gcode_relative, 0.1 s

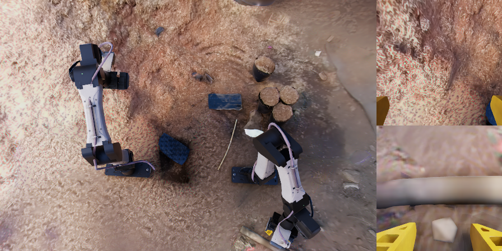R -242 -359 35, -52 16 -84, 43 90 -9, 48. L 274 325 308, 46 -2 -89, -1 -100 1, 94. Camera -260 -5 1227, 37 2 -93, 6 -100 0

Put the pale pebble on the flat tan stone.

T1 G91 G1 X-1.0 Y0.9 Z-0.8 A0.0 B0.0 C0.0 S47.8
